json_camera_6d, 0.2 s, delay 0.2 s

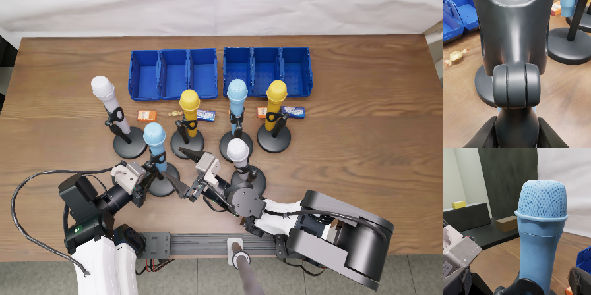R -109 35 571, -83 -55 -2, 50 -77 40, 67. L -193 63 675, 59 -54 60, 77 61 -20, 25. Camera 791, -1 -30 -95
{"right": {"position": [-0.109, 0.035, 0.571], "rotation": [0.239, -0.325, -0.915, 0.500, -0.767, 0.403], "gripper": 0.067}, "left": {"position": [-0.193, 0.063, 0.675], "rotation": [0.259, -0.576, -0.775, 0.766, 0.612, -0.199], "gripper": 0.025}}

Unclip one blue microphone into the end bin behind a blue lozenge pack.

{"right": {"position": [-0.120, 0.022, 0.585], "rotation": [0.219, -0.334, -0.917, 0.522, -0.754, 0.400], "gripper": 0.067}, "left": {"position": [-0.185, 0.066, 0.675], "rotation": [0.236, -0.538, -0.809, 0.731, 0.647, -0.217], "gripper": 0.000}}
